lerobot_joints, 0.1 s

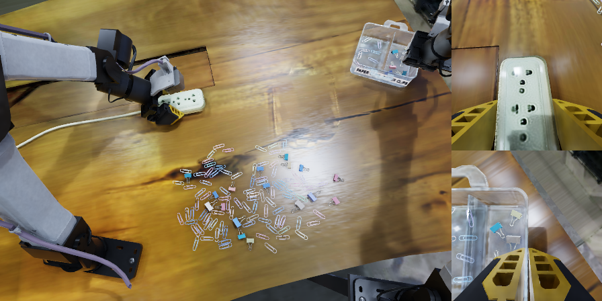R joints -5 134 103 -30 5 9, 557 -374 28, 47 -12 -87, -26 -97 -1, 2. L joints 2 115 62 -23 42 69, 380 212 13, 21 -65 -73, -95 -30 0, 62. Camera 48 -1 563, 36 12 -92, 15 -99 -7
{"right_j1.pos": -5.4, "right_j2.pos": 134.2, "right_j3.pos": 103.1, "right_j4.pos": -30.1, "right_j5.pos": 4.7, "right_j6.pos": 8.6, "right_grip.pos": 2, "left_j1.pos": 1.7, "left_j2.pos": 114.6, "left_j3.pos": 62.1, "left_j4.pos": -23.1, "left_j5.pos": 41.8, "left_j6.pos": 68.9, "left_grip.pos": 66}

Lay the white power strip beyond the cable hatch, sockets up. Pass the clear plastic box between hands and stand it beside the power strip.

{"right_j1.pos": -5.6, "right_j2.pos": 134.5, "right_j3.pos": 104.9, "right_j4.pos": -32.3, "right_j5.pos": 4.5, "right_j6.pos": 8.5, "right_grip.pos": 0, "left_j1.pos": 1.7, "left_j2.pos": 114.3, "left_j3.pos": 62.2, "left_j4.pos": -24.4, "left_j5.pos": 40.1, "left_j6.pos": 68.1, "left_grip.pos": 22}
